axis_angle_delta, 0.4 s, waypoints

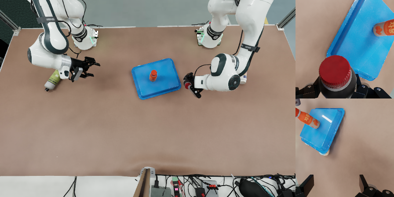R 368 -323 194, -20 62 -76, 49 -61 -62, 87. L 432 279 144, -42 -36 -83, -54 -64 55, 61. Camera 864 33 1038, -33 -2 -94, 0 100 -2

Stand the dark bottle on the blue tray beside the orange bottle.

right position: -0.3 -6.4 0.1; rotation: -0.55 0.60 -0.58 12.1; gripper: 8.6
left position: -2.3 -2.2 1.4; rotation: -0.55 -0.83 -0.13 9.1; gripper: 2.1
